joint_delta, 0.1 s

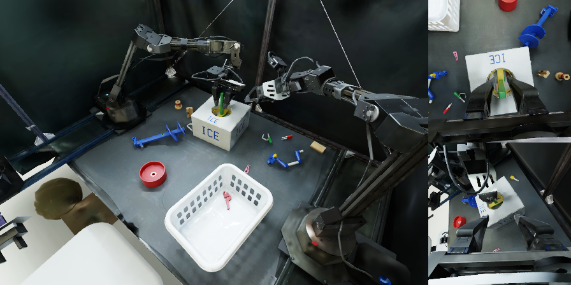R joints -50 0 20 58 47 -54, 245 -72 204, -3 79 -61, 88 -27 -39, 59. L joints 37 34 -32 -25 102 122, 202 44 149, -49 -3 -87, -1 100 -2, 28. Camera -345 -354 654, 54 42 -73, 62 -79 0

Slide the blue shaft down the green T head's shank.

R503497499497500502499 L512516423494556476499
